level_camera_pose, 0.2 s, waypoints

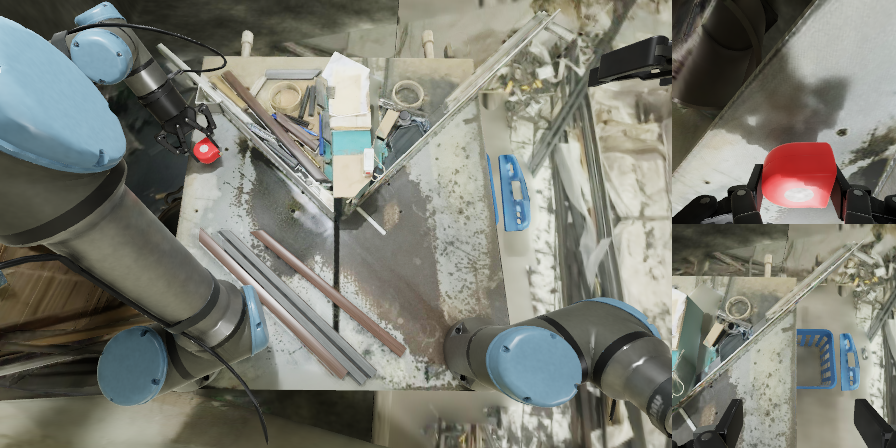R 372 331 297, 0 88 47, 100 0 1, 88. L -332 696 405, 34 87 -37, 74 0 67, 54. Camera 744, 0 96 29, 100 1 0
R593583324500588547600500501088 L417674351534587463574500567054

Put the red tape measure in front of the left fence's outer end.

L416680352534586463575500567013
